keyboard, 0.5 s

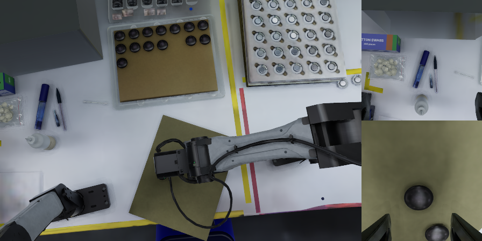R 20 821 26, -1 100 1, -13 -1 99, 56. L -437 550 164, -12 87 47, 97 1 22, 98. Camera 870, -3 99 17, 100 3 0

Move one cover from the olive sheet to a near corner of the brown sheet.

R> a1 x1
